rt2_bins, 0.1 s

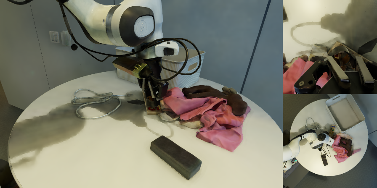R 469 -189 52, 14 -8 -99, 50 87 0, 46. Camera -55 -354 343, 83 33 -44, 38 -92 3

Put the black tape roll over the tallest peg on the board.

0 128 128 126 128 128 128 239
